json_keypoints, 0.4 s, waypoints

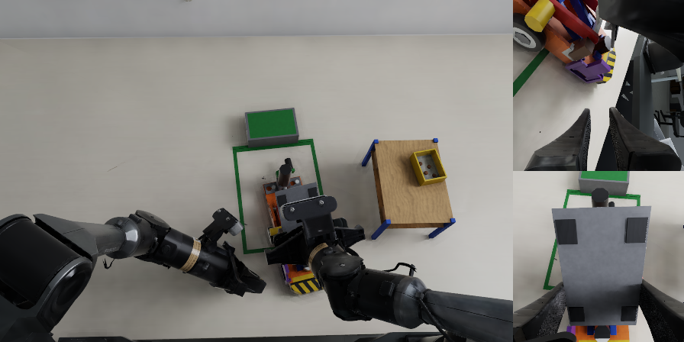R 218 -87 102, 58 14 -80, 23 -97 0, 76. L 136 2 57, -25 -78 -58, -54 -39 75, 21. Camera 3 3 850, 41 -1 -91, -2 -100 0
{"right": {"points": [148.9, -103.4, 199.0, 207.3, -40.7, 102.4, 229.2, -133.6, 102.5]}, "left": {"points": [165.1, 94.8, 127.1, 124.5, -6.3, 72.7, 146.8, 9.6, 42.0]}}

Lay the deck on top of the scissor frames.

{"right": {"points": [148.4, -102.1, 196.7, 212.3, -59.9, 100.3, 224.2, -113.0, 100.3]}, "left": {"points": [165.3, 94.7, 126.9, 124.8, -6.0, 72.0, 146.5, 9.4, 42.3]}}
